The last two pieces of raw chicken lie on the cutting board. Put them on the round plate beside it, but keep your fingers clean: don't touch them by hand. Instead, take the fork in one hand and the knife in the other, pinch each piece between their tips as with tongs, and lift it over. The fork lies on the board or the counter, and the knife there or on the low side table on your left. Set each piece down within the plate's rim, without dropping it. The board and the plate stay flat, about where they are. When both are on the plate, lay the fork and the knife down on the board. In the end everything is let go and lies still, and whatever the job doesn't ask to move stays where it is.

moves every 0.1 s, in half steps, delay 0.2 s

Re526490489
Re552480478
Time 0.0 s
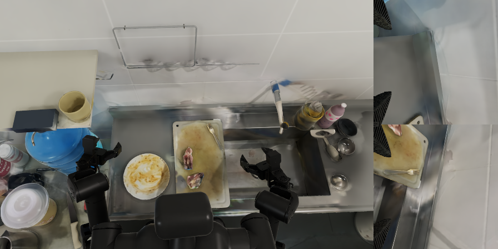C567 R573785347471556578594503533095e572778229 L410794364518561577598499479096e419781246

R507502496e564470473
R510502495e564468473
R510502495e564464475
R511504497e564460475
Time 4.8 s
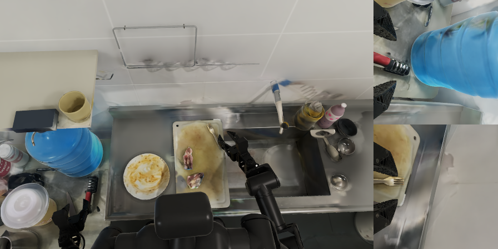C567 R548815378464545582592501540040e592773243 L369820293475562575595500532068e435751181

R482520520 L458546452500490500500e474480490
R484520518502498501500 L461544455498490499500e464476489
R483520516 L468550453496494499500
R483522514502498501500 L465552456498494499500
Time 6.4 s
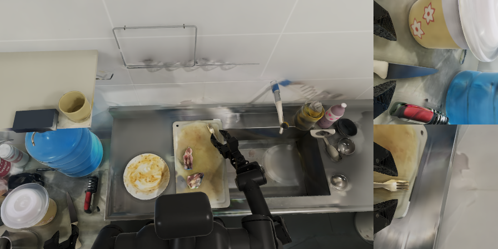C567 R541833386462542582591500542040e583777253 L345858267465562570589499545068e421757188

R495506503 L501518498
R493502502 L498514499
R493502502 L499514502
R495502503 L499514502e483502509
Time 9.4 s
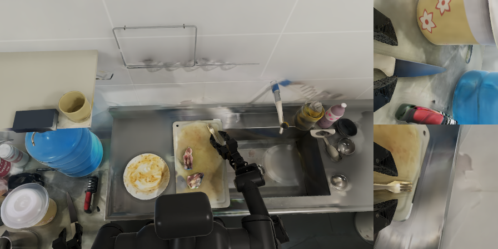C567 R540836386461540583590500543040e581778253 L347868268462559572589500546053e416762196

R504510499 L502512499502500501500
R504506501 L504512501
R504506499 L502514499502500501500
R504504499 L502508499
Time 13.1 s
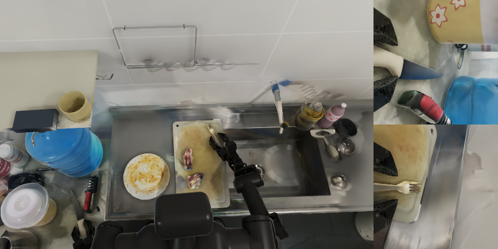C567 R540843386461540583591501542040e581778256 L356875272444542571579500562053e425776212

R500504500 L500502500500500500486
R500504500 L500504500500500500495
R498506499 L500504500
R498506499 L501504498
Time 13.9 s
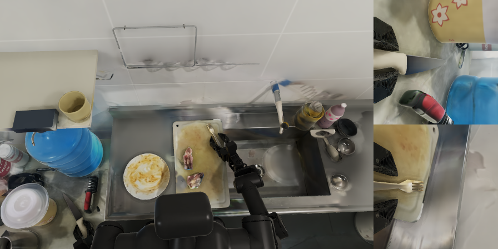C567 R540844386461540583591500542040e581778256 L356876272444542571578500562035e425777214

hold
hold
hold
hold
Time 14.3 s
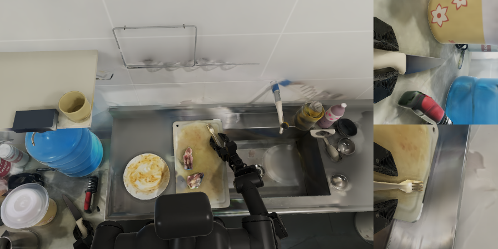C567 R540844386461540583591500542040e580778257 L356876272444542571578500562035e424777215

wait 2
R500502500500500500460 L501500498500500500465
R502500499500500500460 L501500498500500500465
R502496499500500500469 L500492500502500501468
R502494499500500500481 L501484502502500501468
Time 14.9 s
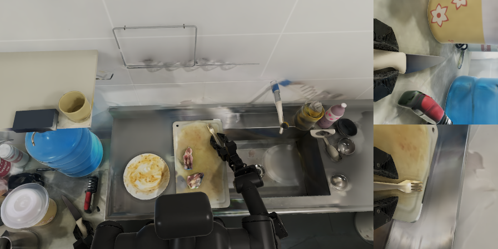C567 R540844386461540583591500542025e580778257 L356876272444542571579500562032e424777215

R502488499500500500481 L502470501502500501468
R504482501500500500481 L499460502
R504474501 L501450498
R506472500 L503442497
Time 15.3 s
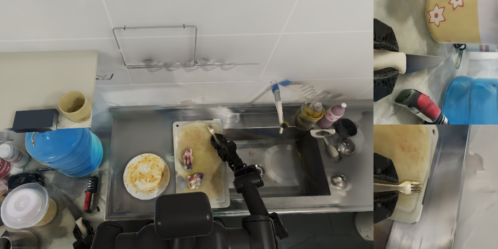C567 R540844386461541582590501543019e581778256 L357873272444542571578499562032e424775211

R504472495499498502490 L507434496e460440438
R505474491498496501490 L510430495e461436442
R502470488498494501490 L520428497
R501472484495492503490 L521426494
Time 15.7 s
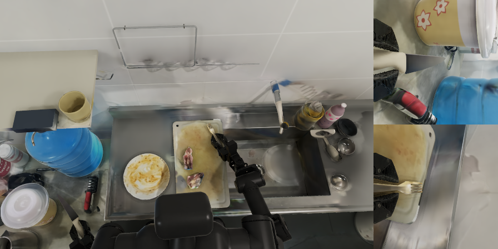C567 R540839384459542581590502544019e584777254 L357861272443541571578499563032e418764197

R502480488 L509448497
R502480486498494501490 L516452501500510500490
R497482474493490502490 L528440504498518499490
R501478475493488502490 L529434502498518501490
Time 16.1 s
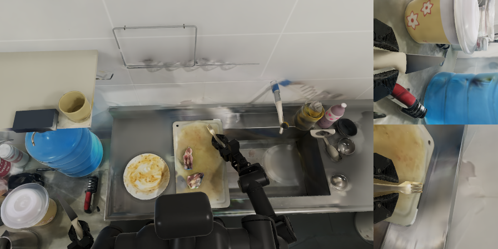C567 R539836381455544578587505548019e588775252 L361850271445542572579499561032e413752189

R500480471493488504490 L537440503498520501490e483438474
R497482468491486503490 L545442509500522500490e484440476
R495484467491486503490 L543444509501522498490
R497482470491488503490 L550450513501524498490
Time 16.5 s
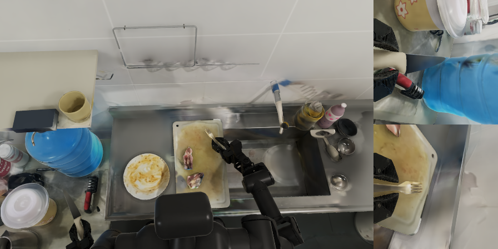C567 R538834375447548570583510555019e593772251 L368839272455544578587500549032e407740184

R496484465490486505490 L557452517500526500490
R495484467491486503490 L555456519500524500490
R498488470491488503490 L557462519498524499490
R495486469490488505490 L563468521499524498490e490466497
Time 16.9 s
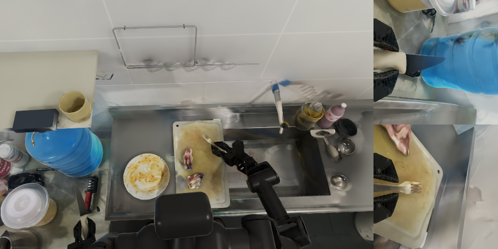C567 R536832367439551560576518562019e598769250 L379831274470545584594499534032e403730182

R496488472491488503490 L563468521501522498490e495474496
R495488474493488504490 L560470522502522501490
R495488475493488504490 L566476524500524500490
R495488475493490502490 L563478525501522498490
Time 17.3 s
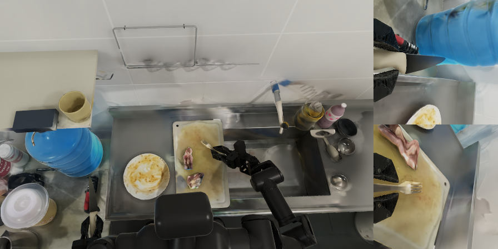C567 R535831360432554550569526567019e602766251 L392825278485546587598499518032e400724182

R494486479495490503490 L565478526501522498490
R494488479494490505490 L567482528501522498490
R496490480493492504490 L567482528501522498490e495498503
R496490484495492503490 L569486529502520499490e499502502
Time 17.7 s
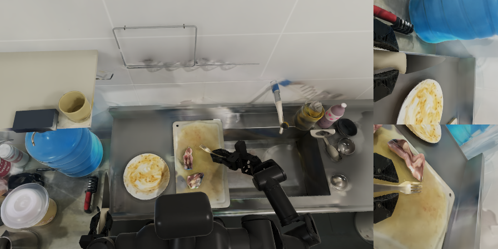C567 R533830354427555541563532571019e604764251 L405822282499547588600498502032e396721184

R496488486498492501490 L568486531502518499490
R494490486495492503490 L570488531501520498490
R494490486495494503490 L570488531502520499490
R497490491498494501490 L570490531502518499490e493518510
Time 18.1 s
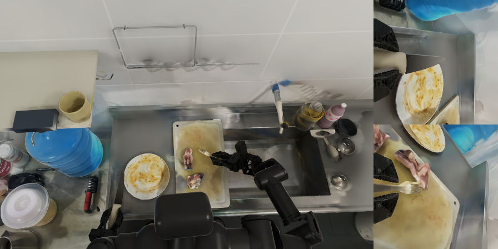C567 R532829350424555534559536572019e606762252 L419821287513548587599497487032e394722186

R497490491498494501490 L568492531501518498490
R496490493498494501490 L569492533503518497490
R496490493499496504490 L571494534503518497490
R497492495499496504490 L571496534501518498490
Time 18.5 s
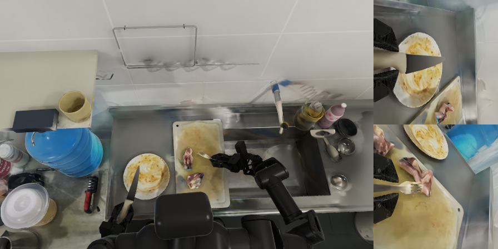C567 R532829347422556529555540573019e607761253 L433822292524549584597497474032e392725189

R499494496 L571494536502518499490
R499494498500498500490 L571496536503516497490e504542516
R499492498 L569498535503516497490e509544513
R499492498499498502490 L564498536502514499490
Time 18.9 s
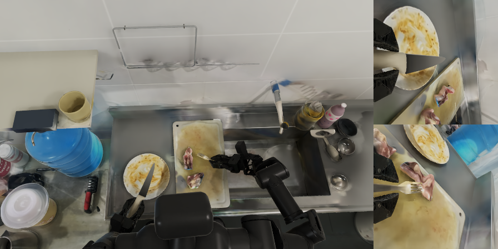C567 R531828345421555526553542574019e608761254 L446823297535550579592496462032e389731194

R499494498 L561498535502512499490
R500496500 L553496531503510497490
R499496502 L544496528503510497490
R499496502 L526494518502506499490
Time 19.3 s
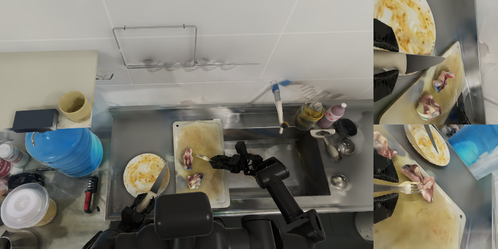C567 R531828344420555524552543574019e608761254 L458825302542550575588495454032e391740197

R499496502 L518494516
R499496502 L521496513502504499490
L523494515
L517496513501504498490
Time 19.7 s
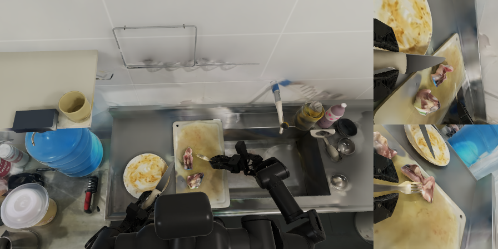C567 R531828344420555524552543574019e608761254 L464826304546550573586495450032e391744199

L514498510
L511496512
L512496510502502501490
L512496510
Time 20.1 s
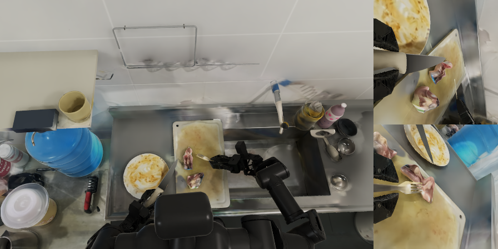C567 R531827344420555525552542574019e608761254 L467827306547550572585494448032e392747201

L512494510
L510492509503502497490
L507492506
L501494504
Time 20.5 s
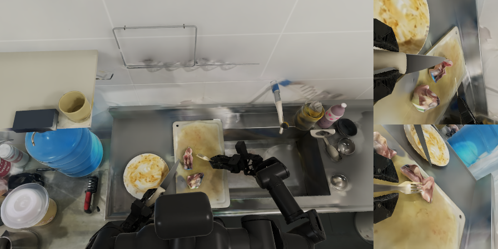C567 R531827344420554525552542574019e608761254 L469827307548551572585495447032e393748202

L501494502
L501494504
L501494504
L501496502
L501496502
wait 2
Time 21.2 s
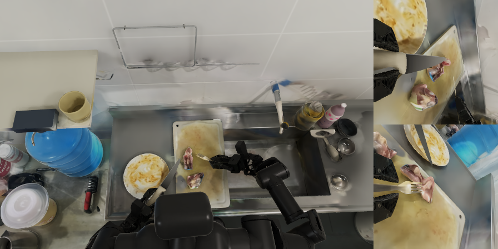C567 R531827344420554525552542574019e608761254 L469827307549550572584494447032e393749202

R498508499498500499490 L500502508496502501490
R496518501496500499490 L500508515490504499490
R493534502 L501518519492504498490
R491540502496500499490 L504528516496504499490
R492530500 L502528507
R489522501 L508522502
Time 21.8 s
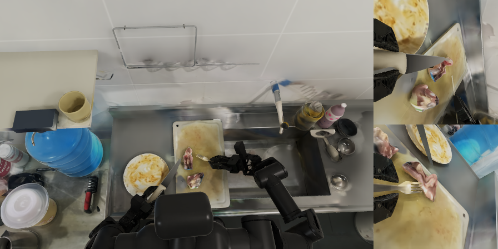C567 R530832344420556524552543573019e606762255 L469829310551553568583491445032e392751205

R487520502 L513522500
R486520498 L513520498
R485512500 L513512500
R485506500 L513508500
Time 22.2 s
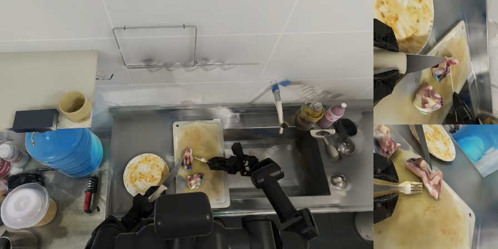C567 R528837344420556523552544573019e604764256 L471834311551553567583490444032e394754206

R487504500 L513506500
R490504499 L511506499
R489502501 L508504500
R489500501 L509502498
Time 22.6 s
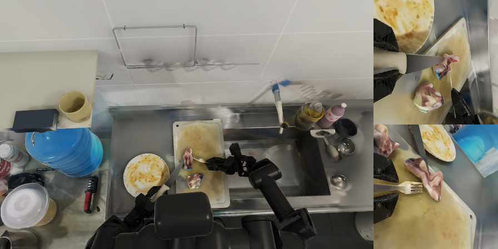C567 R526838344420556523552544573019e602765256 L473835311552553567582490444032e396756206

R487498500 L511502499
R490500499 L509502498
R492500500 L507500498
R494500498 L505500497
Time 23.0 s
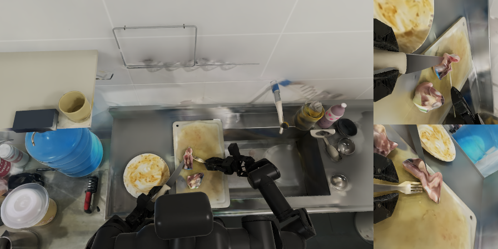C567 R525838344421556524553544573019e602766256 L474835311551553567583491445032e397757206

R494500498 L505500497
R494500498 L505500497
R494500498 L505500497
R496500499 L505500497
R497500497 L505500497
R497500497 L505500497
R497494497 L503494497
R498488499 L501488496
R494480498 L499482496
R490476497 L495478496
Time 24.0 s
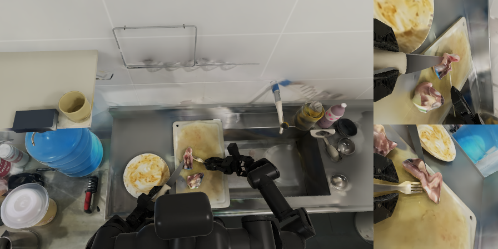C567 R524838344421556523553544573019e602766256 L475835311551553567583491445032e397757206

R485478495 L490480493
R479480492 L486482490498500499490
R481486494 L488488490
R485490495501498502490 L492492493
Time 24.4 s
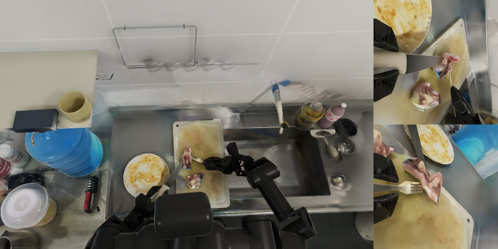C567 R522835343421557523553544573019e602765256 L473831310551554567583490445032e395754206

R487492496 L491494495
R489492497 L493494496
R490494497 L497494497
R494496498 L501496498
